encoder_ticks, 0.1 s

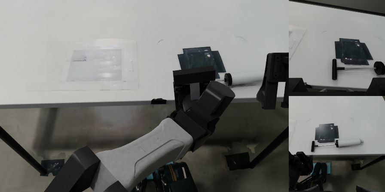R joints 0 79 91 -55 -1 0, 345 -246 221, 73 2 -69, 1 -100 -1, 73. L joints -47 124 94 -3 -41 -31, 459 -103 51, 91 -2 -41, 4 -99 14, 40. Camera 65 33 639, 57 -1 -82, -1 -100 0
2053,2948,3084,1420,2039,2052,73,1514,3459,3117,2016,1586,1690,40

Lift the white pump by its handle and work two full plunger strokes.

2053,2948,3084,1420,2039,2052,73,1520,3483,3113,2017,1584,1693,39
